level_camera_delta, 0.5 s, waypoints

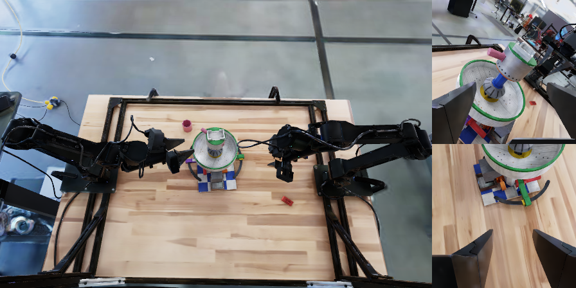R 196 818 327, -49 87 10, 20 0 98, 42. L -95 790 359, 88 24 41, 48 -53 -70, 79. Camera 1024, 1 91 42, 100 -1 0

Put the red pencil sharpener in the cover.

R609638399498542500500 L500500500500500500501
